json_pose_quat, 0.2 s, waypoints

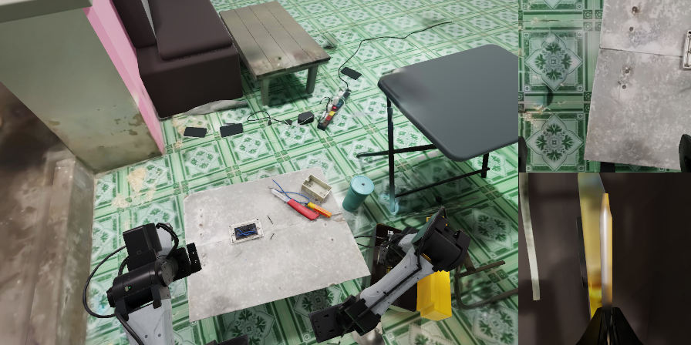R 110 -534 -191, -19 -27 -94, -53 -78 33, 6. L 251 234 222, 34 2 -94, 8 -100 0, 98. Camera 77 51 893, 49 -13 -86, -26 -96 0
{"right": {"position": [0.110, -0.534, -0.191], "rotation": [0.159, 0.943, -0.289, -0.051], "gripper": 0.006}, "left": {"position": [0.251, 0.234, 0.222], "rotation": [0.005, -0.984, -0.041, -0.172], "gripper": 0.098}}

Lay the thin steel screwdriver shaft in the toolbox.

{"right": {"position": [0.094, -0.523, -0.203], "rotation": [0.150, 0.942, -0.289, -0.076], "gripper": 0.000}, "left": {"rotation": [0.005, -0.984, -0.041, -0.171]}}
